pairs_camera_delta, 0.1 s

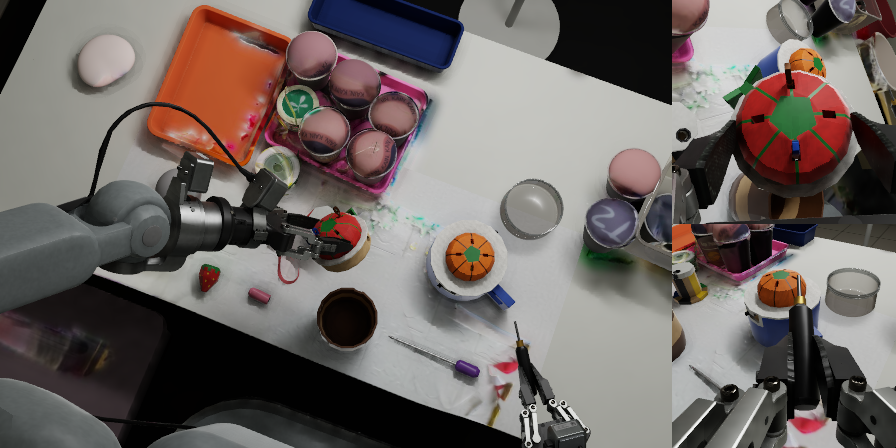R 263 203 1149, -22 -79 57, 97 -21 8, 16. L -4 16 1150, 81 9 59, 52 37 -77, 72. Camera 1317, 0 -20 -98

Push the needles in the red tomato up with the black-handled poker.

R: position x=+21 y=+11 z=+14 rotation rx=-1.6 ry=+0.7 rz=+3.3 grip=-16 | L: position x=-23 y=-1 z=+18 rotation rx=+3.9 ry=-5.6 rz=-2.4 grip=-41
